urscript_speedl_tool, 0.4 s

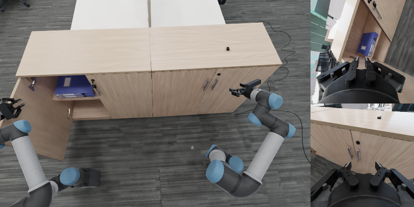R 543 1006 615, -33 63 70, 90 0 43, 80. L -824 952 469, 16 62 77, 34 70 -63, 20. Camera 948, 0 90 44, 100 0 0

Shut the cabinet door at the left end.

speedl(in_tool([0.000, 0.000, 0.000, 0.00, 0.00, 0.00]), a=5) # right
rq_move(14) # right
speedl(in_tool([-0.103, -0.056, -0.165, -0.45, 0.09, -0.25]), a=5) # left
rq_move(195) # left
